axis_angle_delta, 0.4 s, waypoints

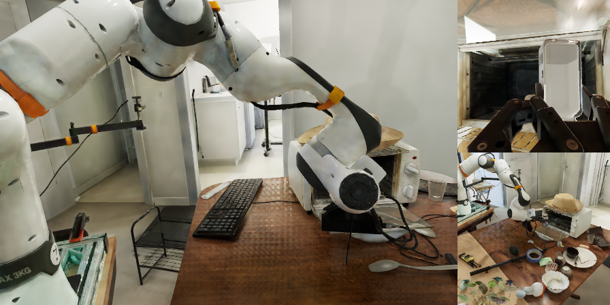R 738 218 122, 46 80 -39, -86 50 1, 46. Camera 241 -475 489, 23 93 -28, 96 -26 -8

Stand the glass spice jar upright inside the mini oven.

position: 1.9 0.8 -0.4; rotation: -0.97 0.14 -0.21 1.0; gripper: 0.6
